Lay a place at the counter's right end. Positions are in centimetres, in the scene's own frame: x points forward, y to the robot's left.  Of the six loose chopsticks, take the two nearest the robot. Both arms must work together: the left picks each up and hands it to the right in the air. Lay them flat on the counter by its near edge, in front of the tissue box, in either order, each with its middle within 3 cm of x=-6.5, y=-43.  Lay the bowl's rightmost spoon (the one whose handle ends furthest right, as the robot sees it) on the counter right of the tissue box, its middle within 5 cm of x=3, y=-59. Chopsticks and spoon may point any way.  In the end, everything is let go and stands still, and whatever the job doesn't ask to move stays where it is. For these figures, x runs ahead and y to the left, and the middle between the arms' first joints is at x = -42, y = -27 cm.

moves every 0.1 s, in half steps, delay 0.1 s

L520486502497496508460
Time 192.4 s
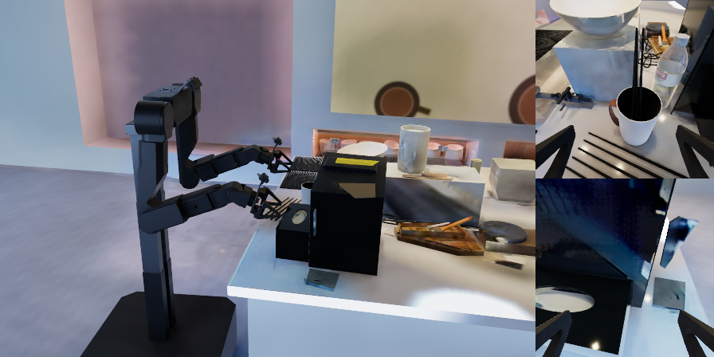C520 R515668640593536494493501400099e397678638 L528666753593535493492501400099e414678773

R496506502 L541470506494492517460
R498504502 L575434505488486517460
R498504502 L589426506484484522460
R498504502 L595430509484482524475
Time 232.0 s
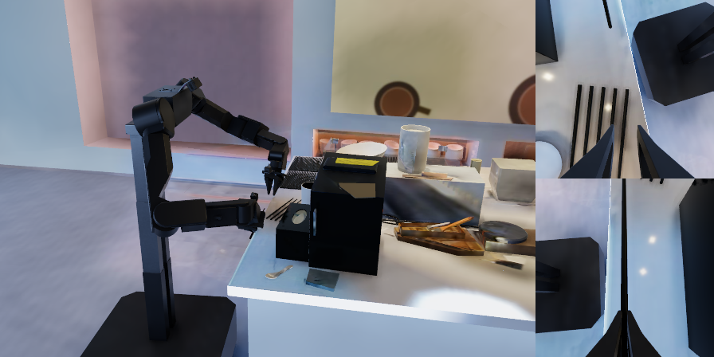C520 R490700660511580559598499482005e422652594 L506694739483590459408500539022e472628812

R507522431494506503500 L533508555
R504526435494504503500 L531506551500496500500e507470513
R508532437 L530510561500504498500e515456513
R513538424494506503500 L537512589508504497500
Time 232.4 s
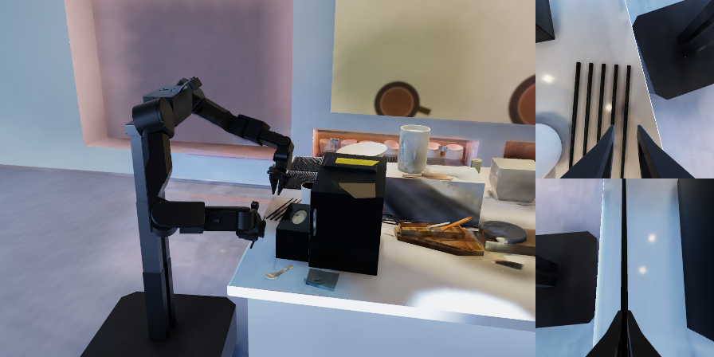C520 R491706652511580559598499482005e422651592 L511698749481589459409500542022e472627813

R509524443494506503500 L528508566506498497500
R510512457494504501500 L521518556504498502500
R511510467e511480485 L526528560502504500500e524462494
R511514467e513478485 L531530571506502499500e527460489
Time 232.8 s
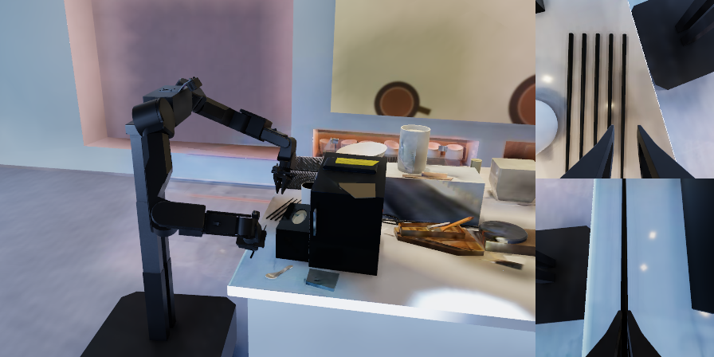C520 R492711646511580559598501480005e422651592 L515701759480589460411501546022e475620814

R503514466492500501500 L524518560508500499500
R499514468494502501500 L516524545504496502500
R501512472494500501500 L515530533
R500510474494500501500 L517530529
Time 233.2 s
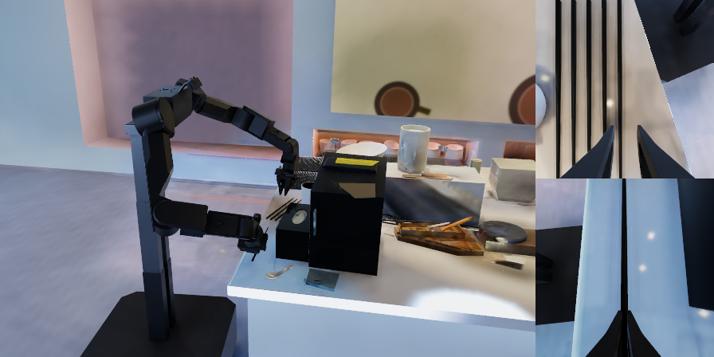C520 R492714645512580558598500480005e424650592 L519707769479590462412499547022e479617811

R504508476 L516524517
R502506480 L513518515
R502506480 L510516517
R502504482 L508514517
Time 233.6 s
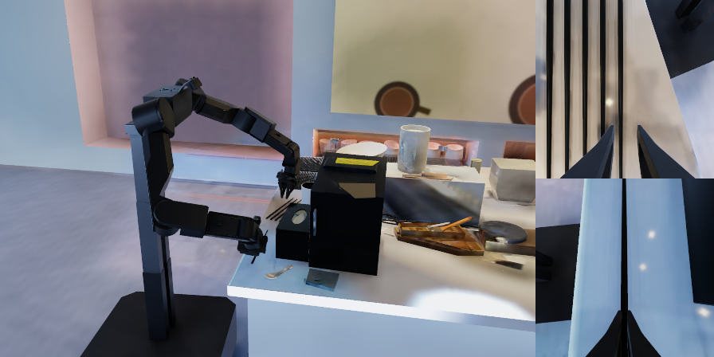C520 R492716644512581558598500480005e424650592 L521711770479590462412500547022e481618808

R504502482 L507514515
R504504484 L507514513
R504504484 L507516513
R502502484e507486489 L505512512
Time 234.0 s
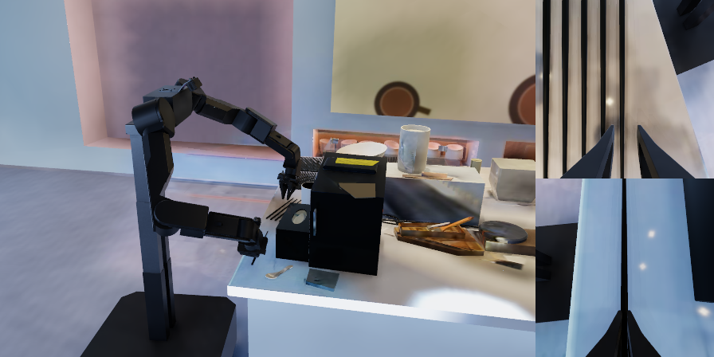C520 R492717643512581558598500480005e424650592 L522713771480590462412500547022e482618807

R504500484e507484487 L501508510
R502496482 L501504508
R502496478 L499504508
R502496476 L499502508
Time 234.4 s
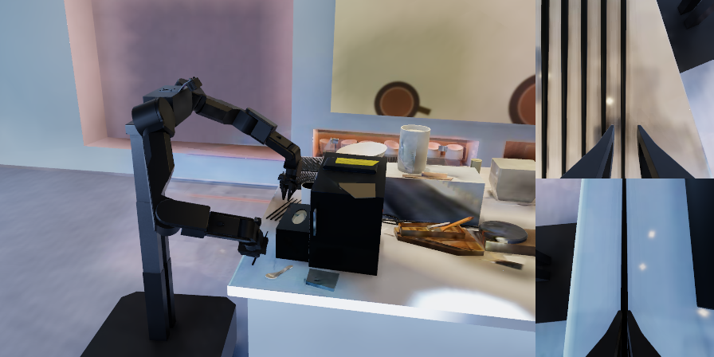C520 R493717644512581557598500481005e425649591 L522714772480590462412500547022e482619806

R502496480 L499504508
R501498492 L499502506
L499502506
L498502504
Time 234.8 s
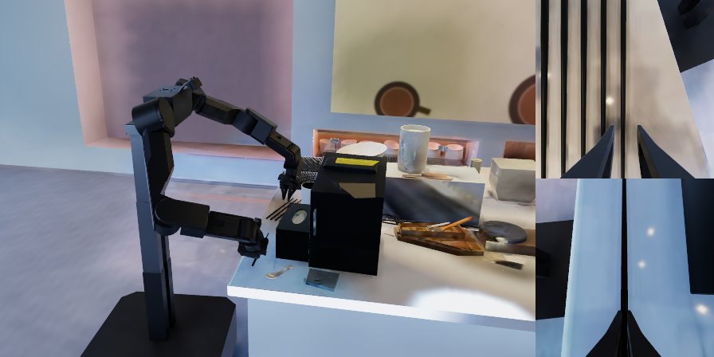C520 R493717641512582556598499480005e425648590 L522714772480590462412500547022e482619806

L498502504
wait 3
L500502500
L500504500
L502510500
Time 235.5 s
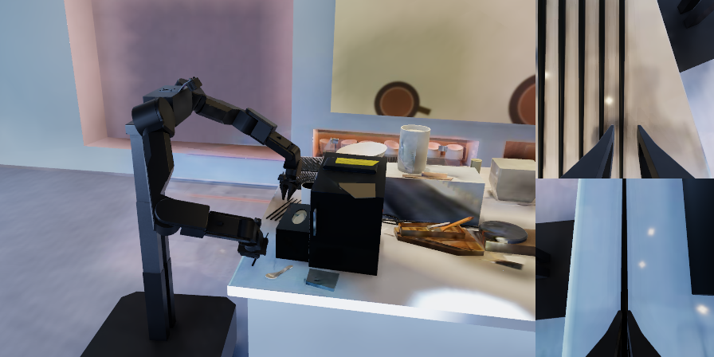C520 R493717642512582556598500480005e425648590 L522715772480590462411500546022e482619806

L502512500
L500514496
L497514492
L497514494
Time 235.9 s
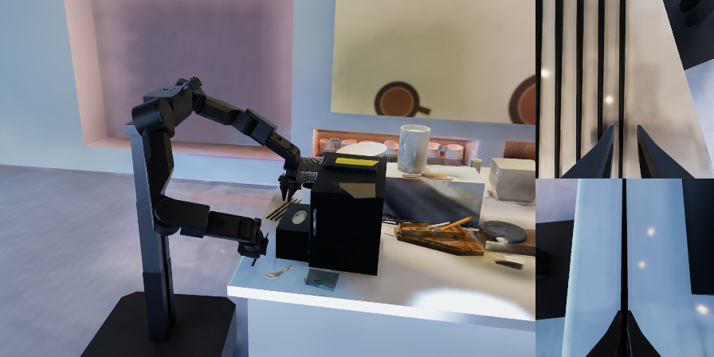C520 R493717642512582556598500480005e425648590 L523717773480590462411500546022e482620805

L500514496
L500510496
L497506494
L497504492
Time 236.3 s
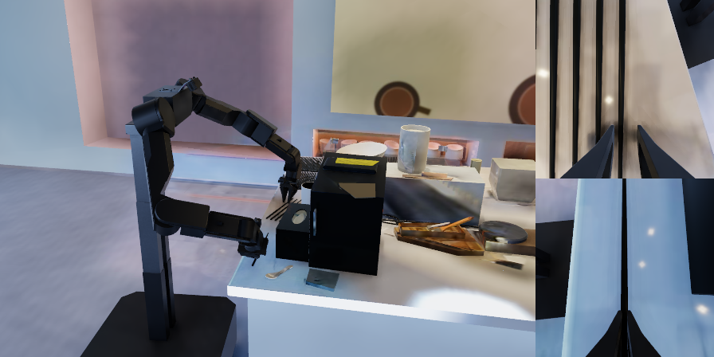C520 R493717641512582556598500480005e425648590 L523718773480590462411500546022e482621804

L497504492
L497504492
L497504492
L500500500
hold
L500498502
hold
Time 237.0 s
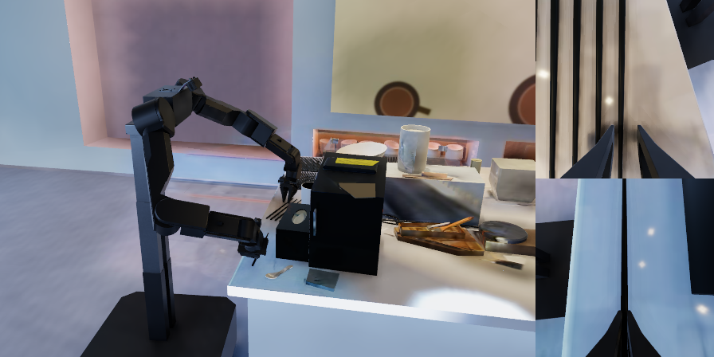C520 R493717641512582556598500480005e425648590 L523718773480590462411500546022e482621804

hold
R500500500500500500515 L502498500502500500495
R500500500500500500515 L502498500502500500495
R500500500500500500511 L502498498500500498492
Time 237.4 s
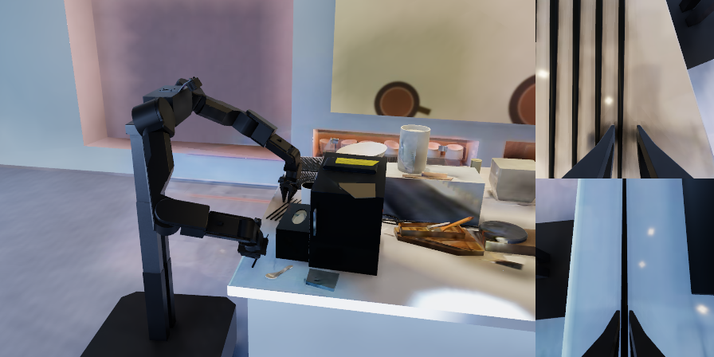C520 R493717641512582556598500480013e425648590 L523718773480590462411500546019e482621804

L502498498500500500492
L500498500500500500493
L500498498500500500495
L500498498500500500495
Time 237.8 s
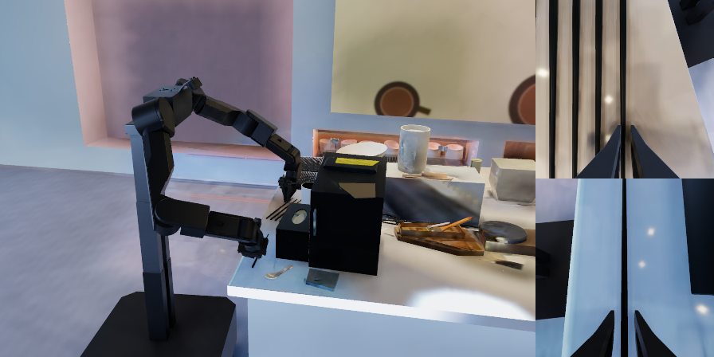C520 R493717641512582556598500480018e425648590 L523718774480591463411500546006e483621804

L500500500500500500495
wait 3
L500500498498500500506
hold
hold
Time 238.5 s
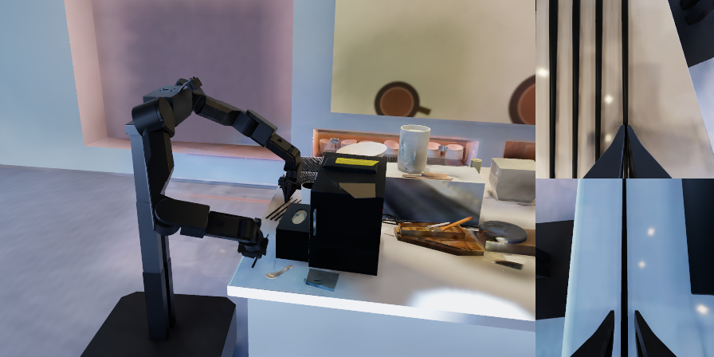C520 R493717641512582556598500480018e425648590 L523718774480591463411500546003e483621804

hold
R500484498
R500470496
R500454496 L500492500
R500440500 L500484500
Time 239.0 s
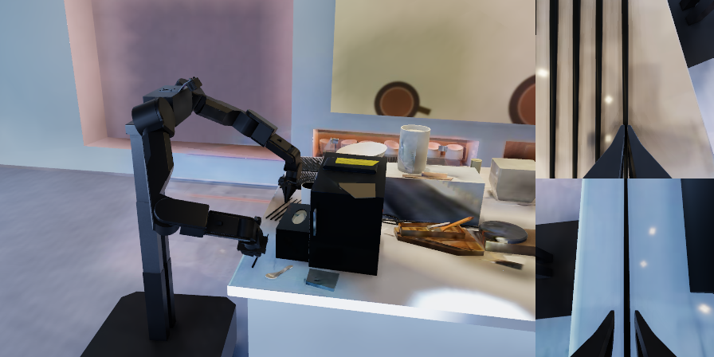C520 R492713641511582556598501479018e424647589 L523718774480591463411500546003e482620805

R495446513 L496454496500498498500
R490458523 L493428491500494498500
R489468527 L503416492495494494500
R483474530 L505424465493494493500
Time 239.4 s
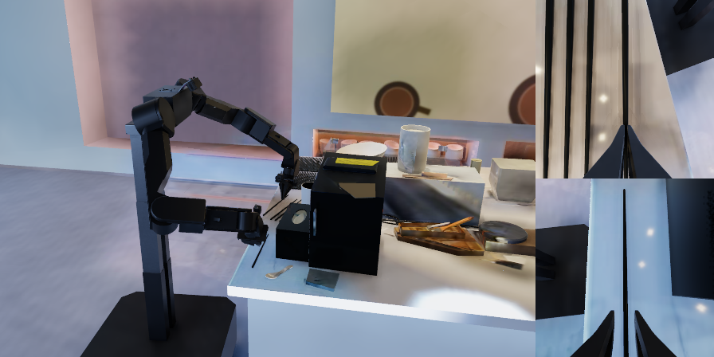C520 R493704643512582556598500479018e423645587 L519712774479591464410496543003e480619809

R483474530 L495434444495494494500
R481476532 L488442437493496495500
R481478536 L478466438494496497500
R479480536 L476480440496494498500
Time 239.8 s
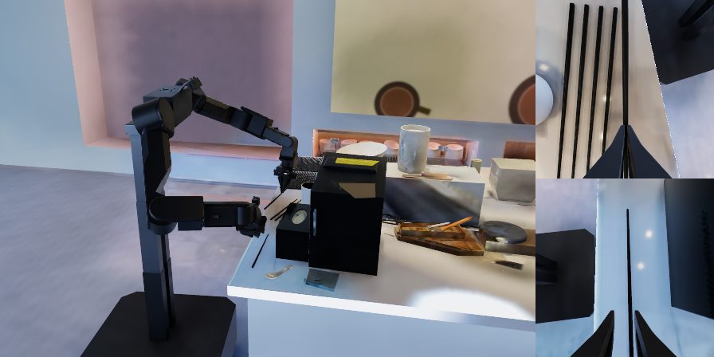C520 R491698648513582556598499478018e422645587 L517701764483591463408498539003e475619814

R480480538 L476486434496494498500
R484480540 L479484424496494496500e499512494
R486482542 L478484418494496497500e507506491
R488482545 L474488434502500498500
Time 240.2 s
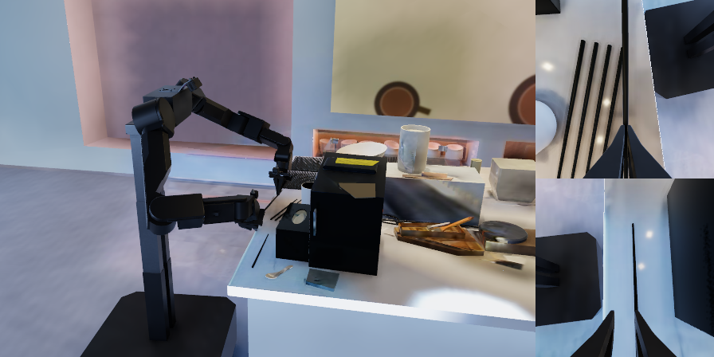C520 R490694654513582555598499478018e422645587 L512700751485590460405499532003e472624815

R493482551 L477484428498496498500
R495482555 L469490425498500498500
R498480562506496499500 L460492421496500502500
R502478568506496497500 L465490423498498500500
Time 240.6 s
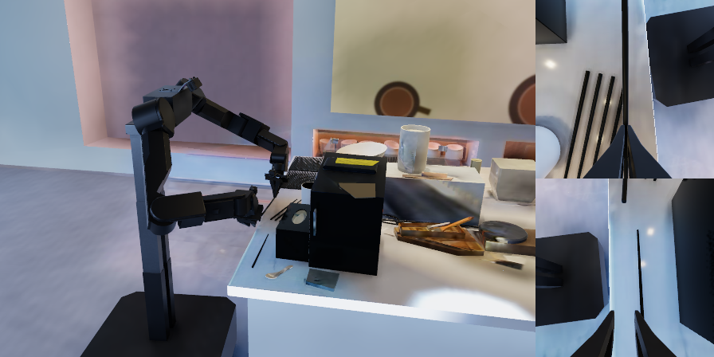C520 R488691660512583554597500478018e423646588 L507697736488591460404499526003e474627811

R504482564504496498500 L469488423498498498500
R504484562506496497500 L465488427496500500500
R503486550506496497500 L473492450
R502488542506496499500 L478494462498500500500
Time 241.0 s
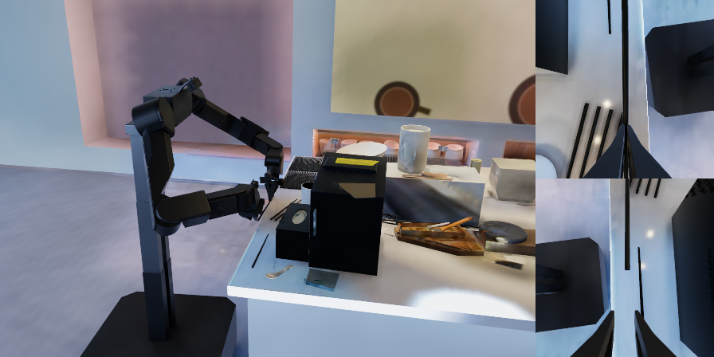C520 R490689667513583554598499478018e426648591 L503696723490590459403500524003e475630807

R502490540 L485494467
R504490540 L478492462496500500500
R500492538 L480492464
R501490536 L483494473
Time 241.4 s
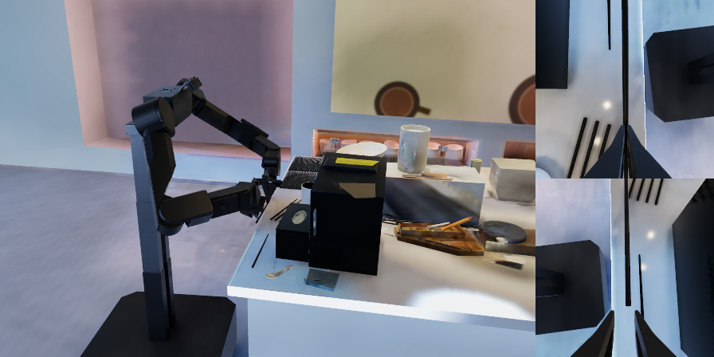C520 R490688670512583554598500478018e428649593 L501695718491590458402500522003e476632805

R501490534 L490494479
R501490534504496498500 L490494479498500502500
R499492532 L488494479
R499492532 L488494481
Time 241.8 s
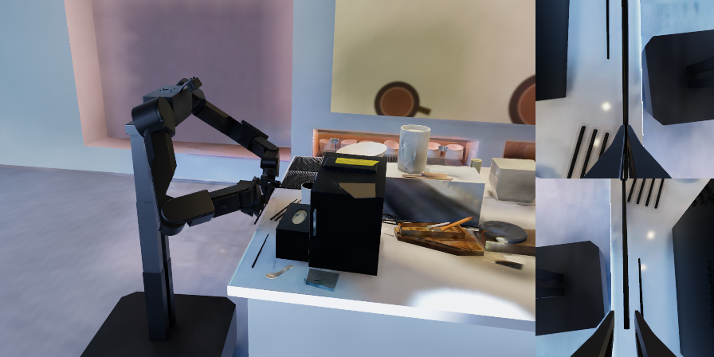C520 R491688672512583554598500478018e429650594 L500695715491590458402500520003e476634803

R499492530 L486496481498500500500e495516492
R500492526 L491496487e493514495
R500492524 L493494489
R500494522 L505488493
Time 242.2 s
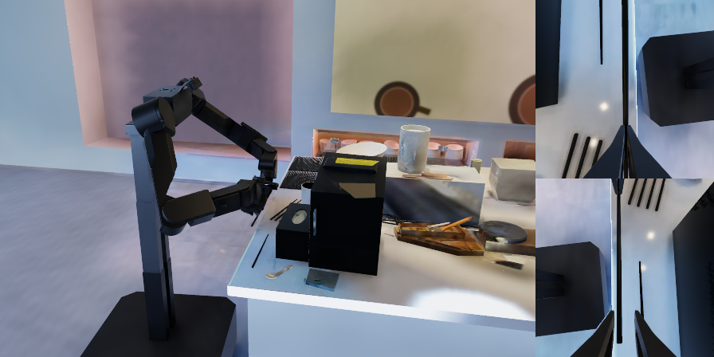C520 R491688673512583554598500478018e430651594 L497696713490591459402498521003e475635802

R498494522 L508486495
R498494522 L508486495
R498496518 L508488495
R499498508 L506490497
